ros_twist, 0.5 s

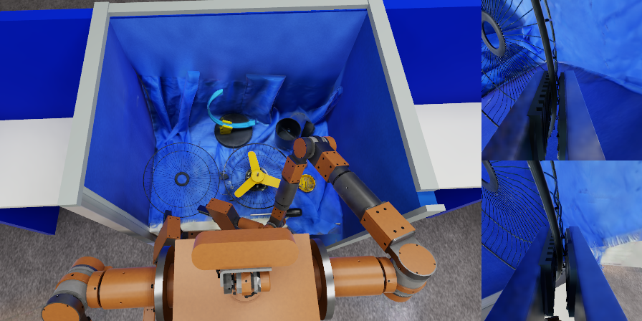R 262 137 102, 39 81 -44, -38 -30 -88, 5. L 242 262 126, 88 11 -47, -46 45 -76, 5. Camera -2 7 1238, 37 -2 -93, -5 -100 0

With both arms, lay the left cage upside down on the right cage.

right_twist: {linear: {x: 0.018, y: -0.007, z: 0.044}, angular: {x: 0.00, y: -0.24, z: 0.01}}
right_gripper: {position: 0.000}
left_twist: {linear: {x: 0.011, y: -0.006, z: 0.040}, angular: {x: 0.01, y: -0.24, z: 0.01}}
left_gripper: {position: 0.000}
